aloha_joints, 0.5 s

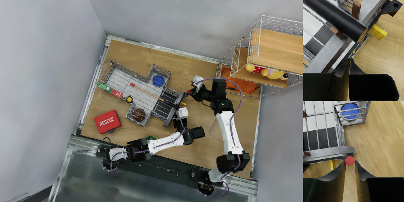R joints 17 116 103 -37 -40 -36, 459 -73 171, 29 75 -59, 93 -37 -1, 18. L joints -63 128 105 -61 -60 -83, 322 -30 88, 78 35 -51, 41 -91 0, 0. Camera 172 93 1117, 19 4 -98, 23 -97 0
[-1.099, 2.231, 1.827, -1.064, -1.041, -1.443, 0.00, 0.296, 2.016, 1.801, -0.653, -0.690, -0.635, 0.22]

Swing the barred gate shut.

[-1.099, 2.231, 1.827, -1.064, -1.041, -1.443, 0.00, 0.296, 2.023, 1.782, -0.642, -0.696, -0.636, 0.00]
